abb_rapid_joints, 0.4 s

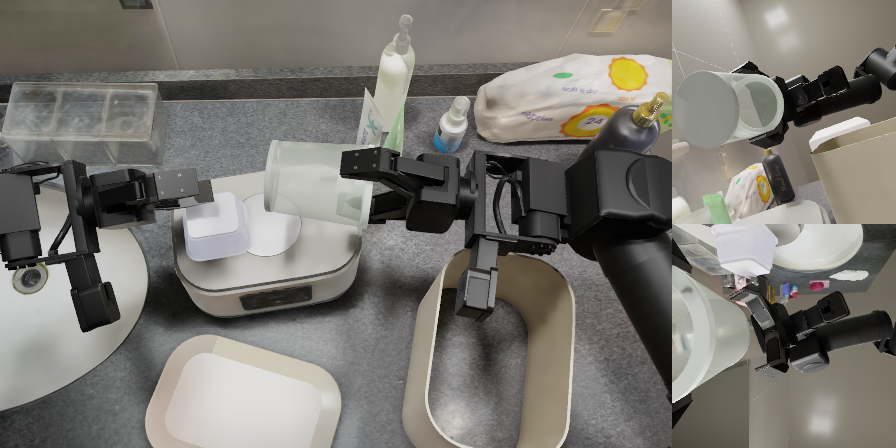R joints -35 -37 32 -84 35 -62 10, 438 -29 279, 13 99 0, 0 0 100, 84. L joints -29 42 -17 -89 -72 -67 23, 443 101 272, 18 -98 4, 37 3 -93, 106. Camera 147 5 854, 39 -5 -92, -2 -100 4
T_ROB_R: MoveAbsJ [-35.4,-37.1,32.4,-83.5,34.9,-61.6,9.8], vmax, fine, tool0;
T_ROB_R: g_MoveTo 84.1;
T_ROB_L: MoveAbsJ [-29.0,41.8,-16.8,-88.8,-72.4,-66.5,22.6], vmax, fine, tool0;
T_ROB_L: g_MoveTo 106.4;

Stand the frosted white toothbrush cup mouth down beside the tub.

T_ROB_R: g_MoveTo 42.4;
T_ROB_L: MoveAbsJ [-33.8,38.0,-28.2,-82.2,-36.6,-64.1,-9.9], vmax, fine, tool0;
T_ROB_L: g_MoveTo 106.5;
